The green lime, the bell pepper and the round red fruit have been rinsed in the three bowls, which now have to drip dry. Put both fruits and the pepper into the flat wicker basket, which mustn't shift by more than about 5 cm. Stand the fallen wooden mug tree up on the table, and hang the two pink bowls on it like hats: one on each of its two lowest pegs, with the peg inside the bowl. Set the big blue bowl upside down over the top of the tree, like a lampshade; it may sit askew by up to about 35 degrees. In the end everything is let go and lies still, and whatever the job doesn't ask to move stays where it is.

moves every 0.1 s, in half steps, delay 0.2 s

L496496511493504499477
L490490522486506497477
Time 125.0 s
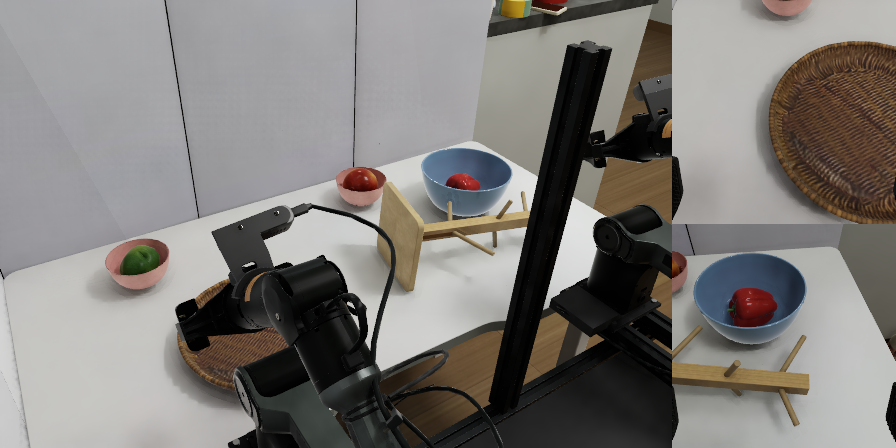C534 R615607474469549581593499536100 L469622391453563562581503558100

L480484544474512496488
L470476561470516496500
L461476576468518497500
L455480583468520497500
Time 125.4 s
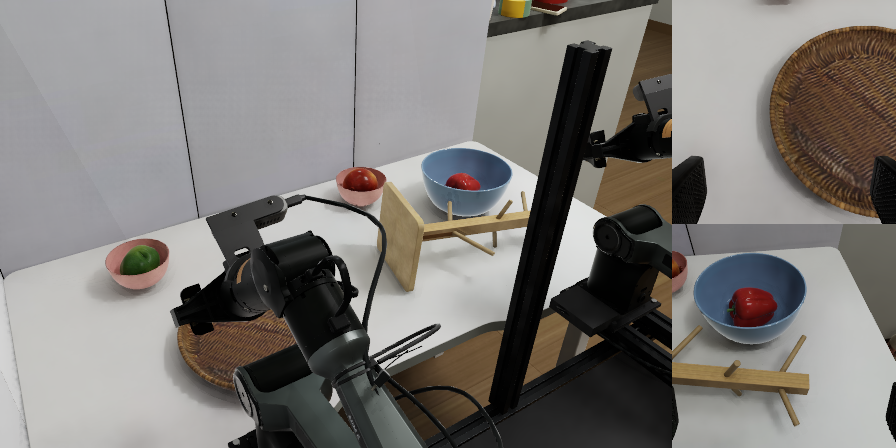C534 R615607474469549581593499536100 L467620395458573554584508554077

L449488588470522496500
L444492592470524496500
L443502599473524492500
L438508603474522491500
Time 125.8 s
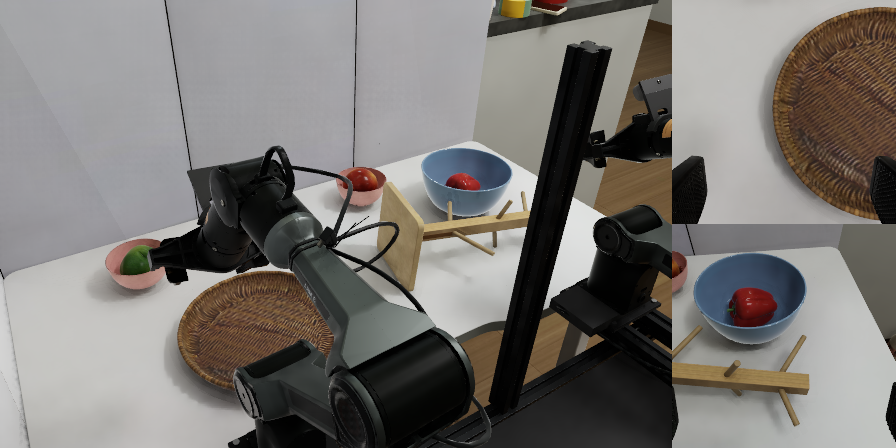C534 R615607474469549581593499536100 L459618408466584542590515542077

L434518609475524493500
L430524614477526493500
L425532618480526494500
L419540620482528493500
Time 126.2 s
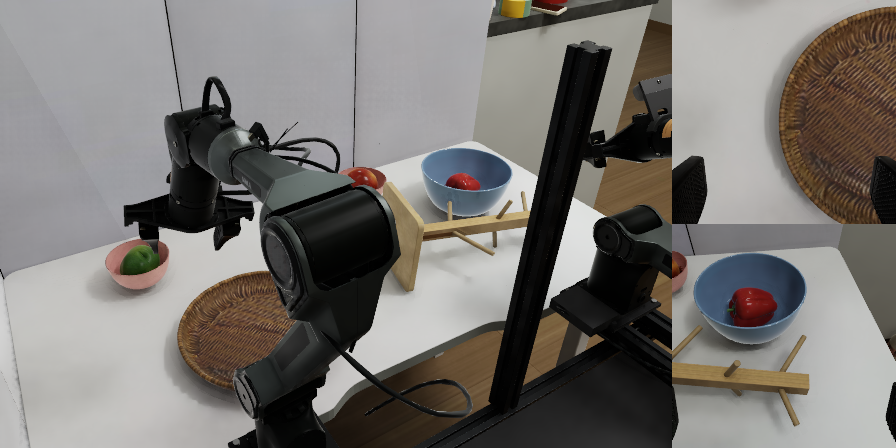C534 R615607474469549581593499536100 L448621425476592531595516527077

L415548624485528496500
L412554628488530497500
L414564627488532498500
L413572625490532498500
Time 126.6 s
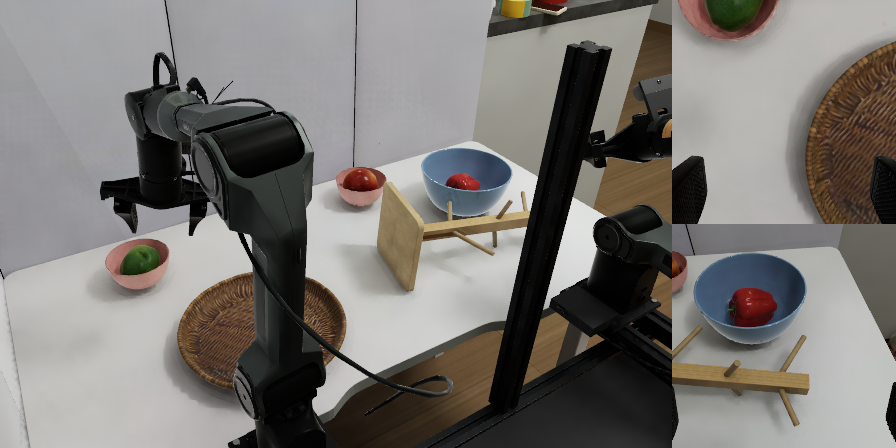C534 R615607474469549581593499536100 L433629446483596524598515510077

L421588613489534496500
L425600603489532496500
L447590573489528496500
L464576548491520495500
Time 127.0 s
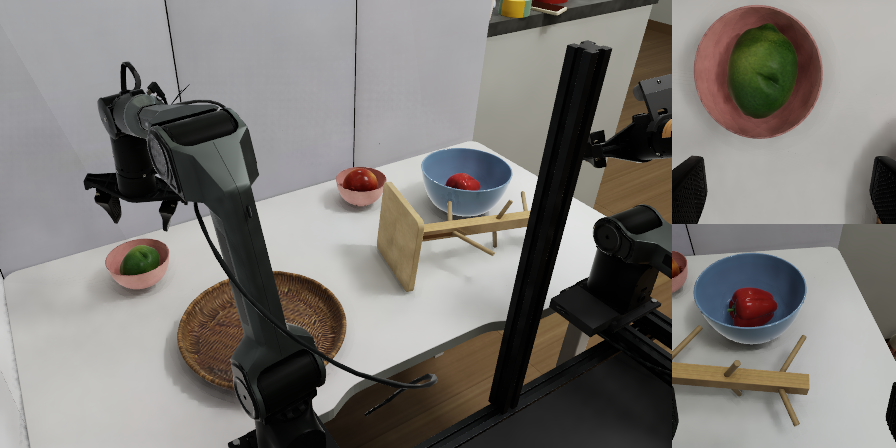C534 R615607474469549581593499536100 L418642467487597522598515490077

L486540519495510493500
L502512504498504495500
L505500498
L506498499
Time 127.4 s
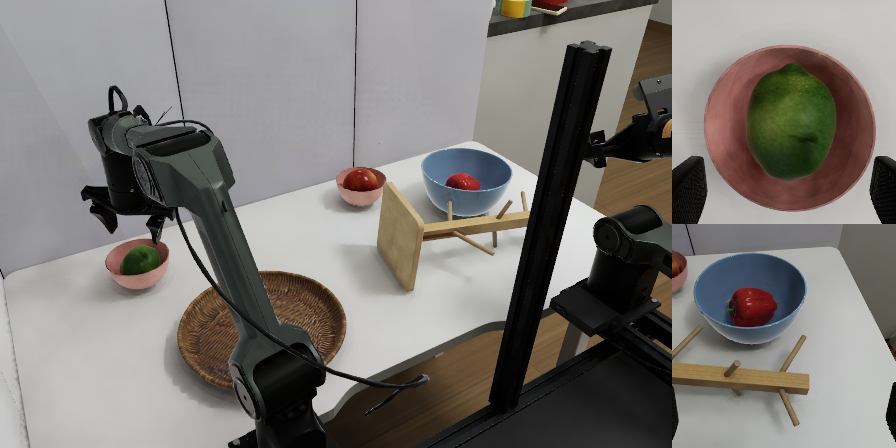C534 R615607474469549581593499536100 L413652472490598520597514481077

L506496499
L506496499
L506496499
L504496500
L504496500
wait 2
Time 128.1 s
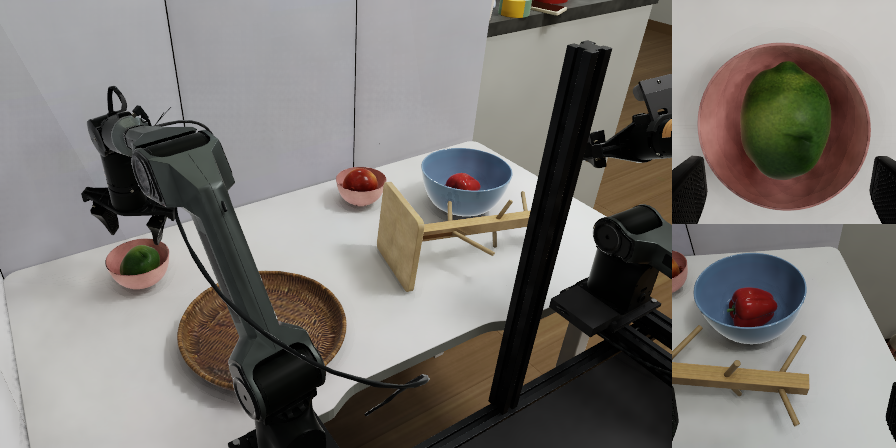C534 R615607474469549581593499536100 L414652472491598519598512482077

hold
hold
R488498512492496497482 L497516503
R475498522487492495482 L497536508
R451496543476486491490 L496566511
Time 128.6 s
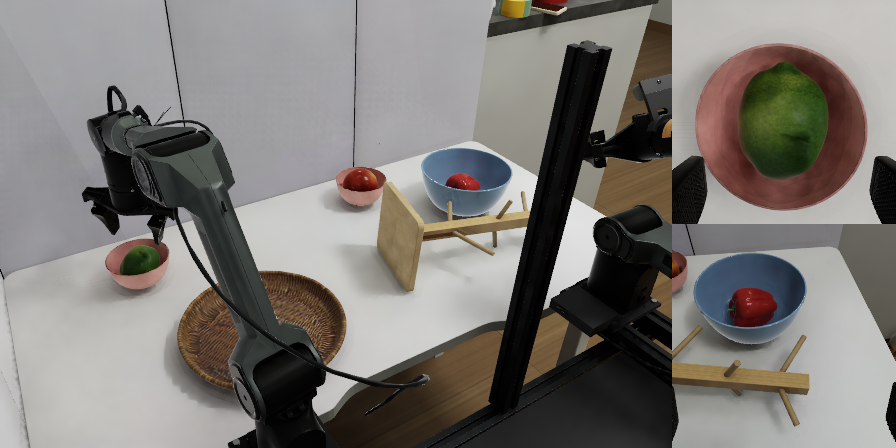C534 R615607474469550581593499536092 L414652472492598519598512482077

R432490558472482490500 L495596513
R415490570472478490500 L493602509
R408492575474478490500 L493596505
R403498577476478491500 L495568504
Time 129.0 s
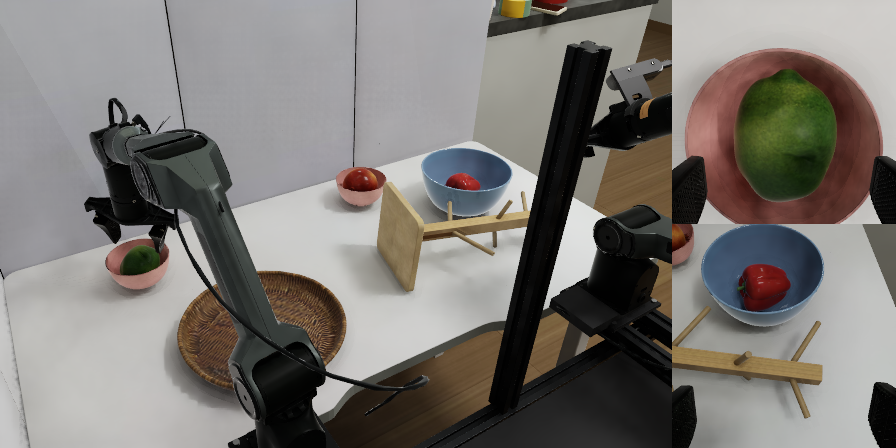C534 R607608482468566568590499543082 L413662473492598519598512482077

R402502580478482490500 L495548502
R400508585481484491500 L496530502
R395512585483484490500 L500520500
R387520586485484491500 L502518499500500500460
